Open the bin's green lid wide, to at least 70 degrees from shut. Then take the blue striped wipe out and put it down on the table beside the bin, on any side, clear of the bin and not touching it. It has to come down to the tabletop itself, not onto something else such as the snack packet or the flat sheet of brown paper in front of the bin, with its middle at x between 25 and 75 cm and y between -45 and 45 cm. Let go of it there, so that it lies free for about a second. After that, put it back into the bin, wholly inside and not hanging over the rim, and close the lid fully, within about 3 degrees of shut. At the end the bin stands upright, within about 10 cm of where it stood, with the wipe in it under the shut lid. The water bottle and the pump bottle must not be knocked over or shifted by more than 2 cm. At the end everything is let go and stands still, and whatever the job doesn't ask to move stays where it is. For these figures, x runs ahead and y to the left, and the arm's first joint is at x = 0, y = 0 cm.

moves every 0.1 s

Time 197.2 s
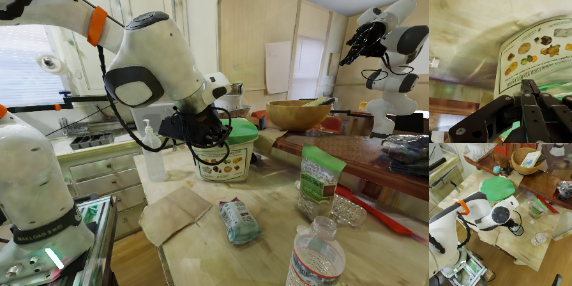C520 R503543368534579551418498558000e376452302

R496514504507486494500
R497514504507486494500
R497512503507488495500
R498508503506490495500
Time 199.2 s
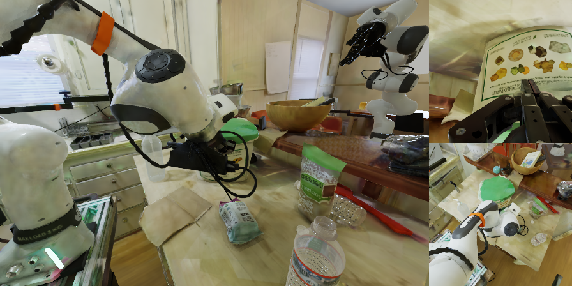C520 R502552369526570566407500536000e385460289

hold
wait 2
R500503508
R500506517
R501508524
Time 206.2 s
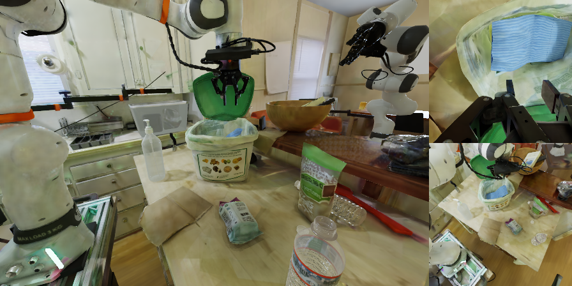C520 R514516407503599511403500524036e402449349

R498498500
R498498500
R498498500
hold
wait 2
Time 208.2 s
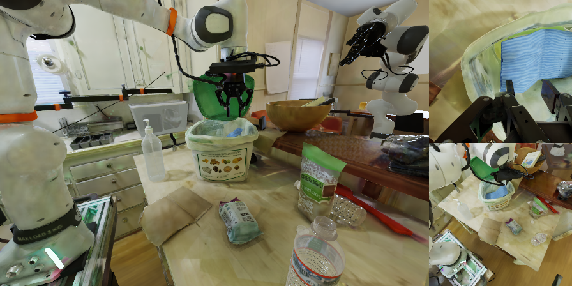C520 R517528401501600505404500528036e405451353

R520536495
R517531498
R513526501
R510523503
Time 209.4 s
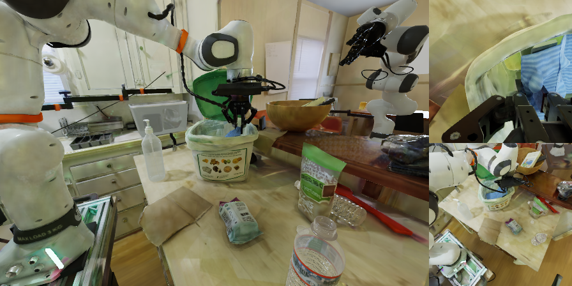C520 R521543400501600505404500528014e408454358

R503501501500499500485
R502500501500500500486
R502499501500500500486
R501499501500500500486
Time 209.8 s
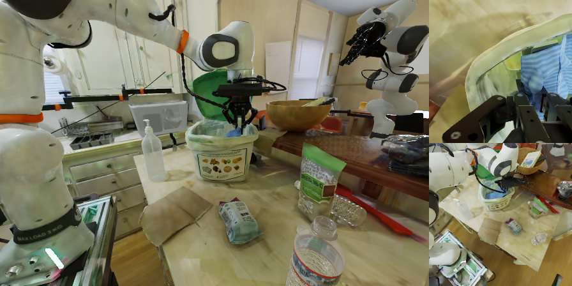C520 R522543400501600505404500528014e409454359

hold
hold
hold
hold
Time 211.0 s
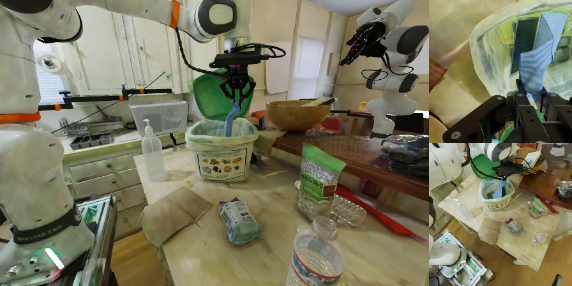C520 R520517407503599513403500526013e406452354

R487418501502503499490
R490419499502503500490
R493430498501503500490
R494439499501503500490
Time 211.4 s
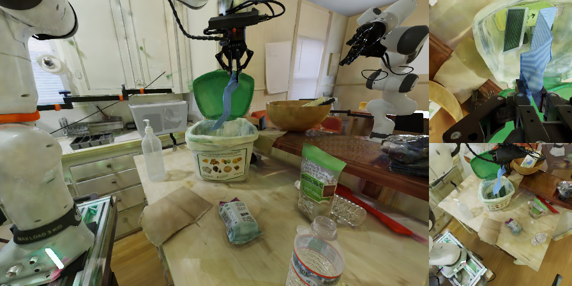C520 R517493407505598517403500525013e406451352

R497463500500503501490
R499482500499504501490
R501497500498504502490
R500502500498504502490
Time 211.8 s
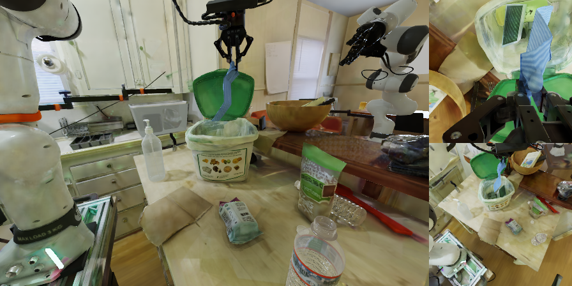C520 R517486408506598518403501525013e407452352

R499502499498504502490
R498500499498503502490
R497499499499503501490
R498498499
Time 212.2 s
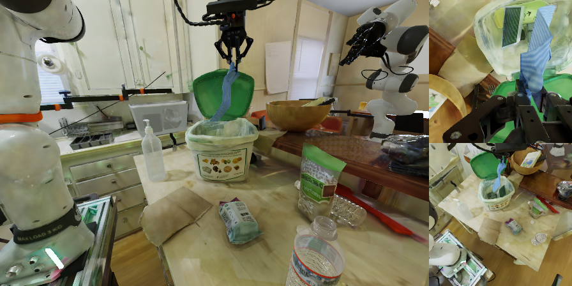C520 R517486408505599516404500527013e408452354

R499499499
R499500498
hold
hold
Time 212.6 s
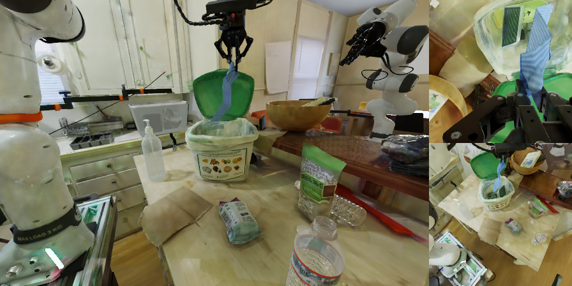C520 R517486408505599516404500528013e408452354

hold
hold
hold
hold
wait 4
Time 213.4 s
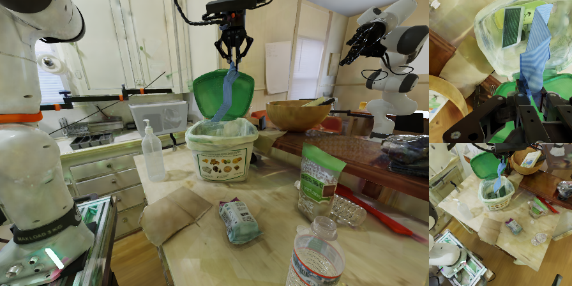C520 R517486407505599516404500528013e407452353

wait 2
R486499501500502500490
R475498501501505500490
R461496504501508500490
R452494506503510500490
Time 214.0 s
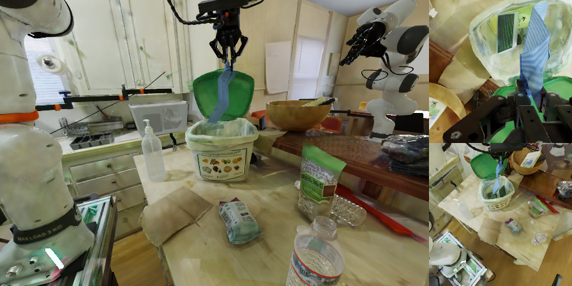C520 R511485406505599513406500534013e404450349

R447494506504510500490
R458496505504508500490
R458497504504508500490
R458499503503510500490
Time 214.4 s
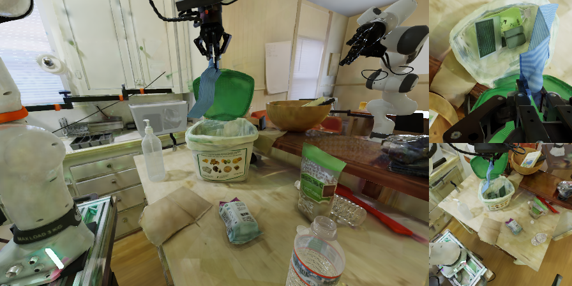C520 R498483407506599514409499542013e396447337

R455499504503511499490
R463499504503509499490
R461498503503510499490
R460498502503511499490
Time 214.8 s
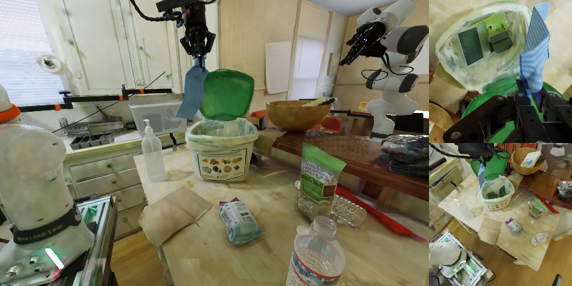C520 R485482408507599514414499550013e389446328

R456498502502512499490
R465499502502510499490
R464499501502510499490
R463499500502511499490
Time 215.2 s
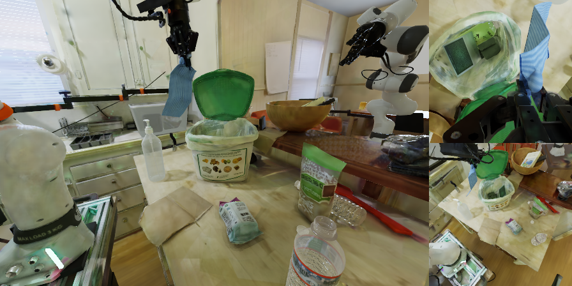C520 R473480409508599514419498558013e384447320

R459498500502512500490
R467499499502510500490
R467498502502512500490
R467499506501515500490
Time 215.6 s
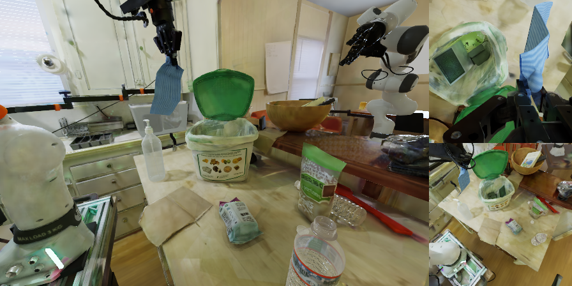C520 R461479411510598516425497566012e379448314

R466499509501516500490
R479500522500517500490
R492501532500518501490
R504502537500517501490
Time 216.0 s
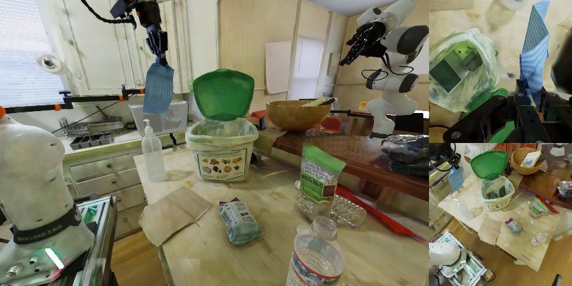C520 R451478416513598514435497576012e376448314

R517502544501516501490
R526500549501515501490
R531498553501514502490
R528498545501511502490
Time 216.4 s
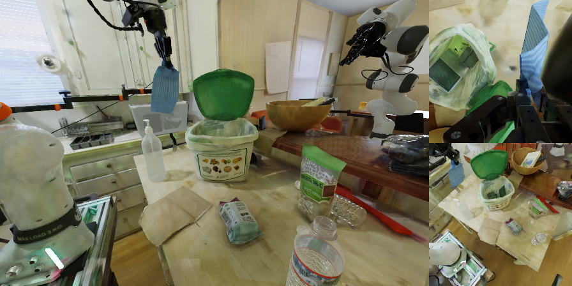C520 R455479427515598513446497584012e379446323

R528497547501511503490
R528497549502512503490
R529496553502513503490
R525497546502511503490
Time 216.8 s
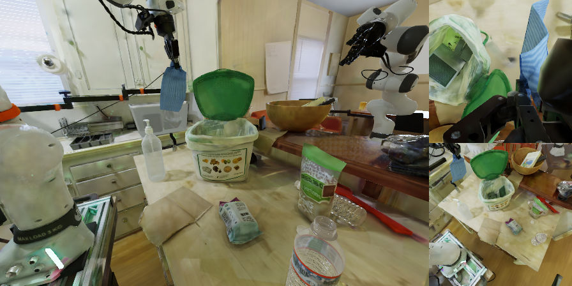C520 R460479438516598512455497589012e385446334

R526499548501511503490
R526499549501512503490
R527499552501512503490
R523500544501510503490
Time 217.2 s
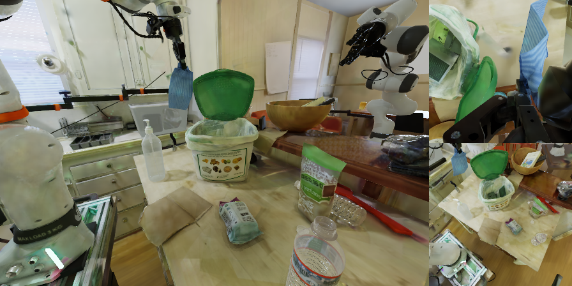C520 R466479450518598511464496593012e390447346

R524501545501511504490
R525501546501512504490
R526501550501512504490
R523502543500510504490
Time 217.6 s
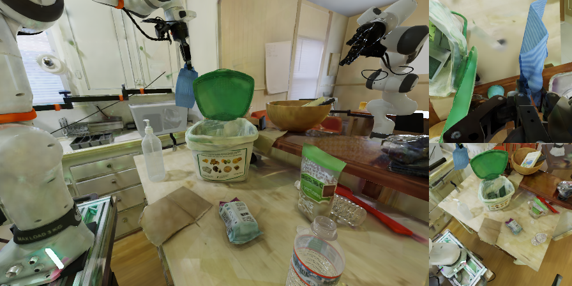C520 R471478461519598510473495596012e396450358

R523509544500511504490
R523514546501513504490
R525518549501514504490
R521517541501511503490
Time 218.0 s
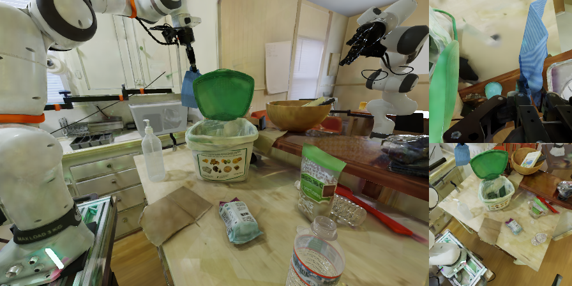C520 R476481471519598508485495599012e402457371

R519527535501511503490
R516536530502512503490
R514543526502514504490
R511535522502511503490
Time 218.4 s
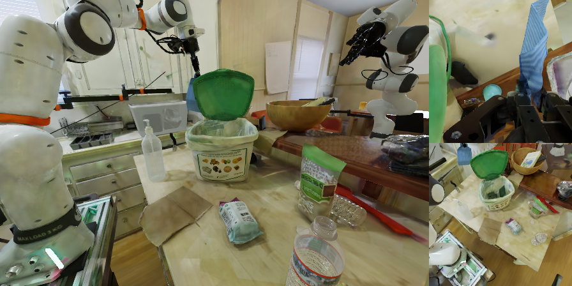C520 R479490479519598506496495600012e407463379

R509539518502511503490
R508543516503511502490
R507550514503512502490
R504545510502509502490
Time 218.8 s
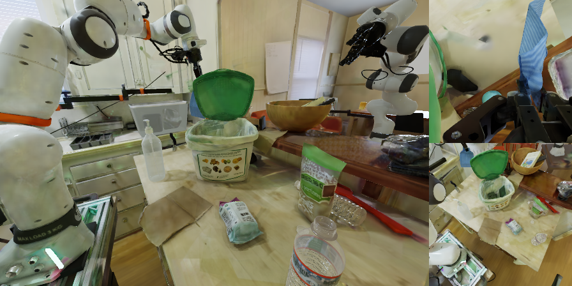C520 R482500483519598506507493600012e407465381

R503547507501510502490
R503547506501511502490
R504551506501512502490
R504543505500510502490
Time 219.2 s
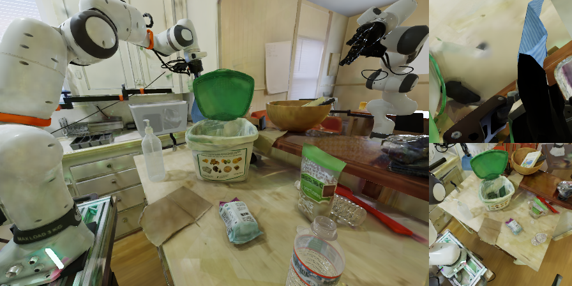C520 R482513486518598505516492598012e407465381

R505546505500510501490
R506548506501511501490
R508553507501512501490
R508545505500510500490
